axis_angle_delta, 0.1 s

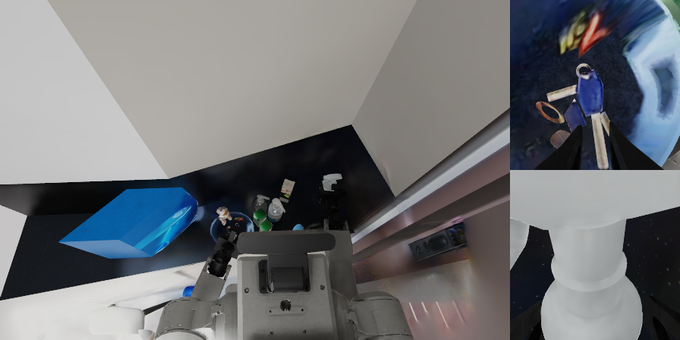R 547 -312 83, 95 -11 -30, -11 -99 0, 76. L 318 144 73, 63 -21 -75, -41 -91 -9, 22. Camera 46 57 1301, 44 -1 -90, -3 -100 0

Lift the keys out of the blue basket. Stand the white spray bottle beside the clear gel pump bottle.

right position: 0.1 0.1 0.0; rotation: -0.98 -0.12 0.14 0.1; gripper: 3.5
left position: -0.2 -0.1 -0.5; rotation: -0.55 0.83 -0.03 0.8; gripper: 0.0
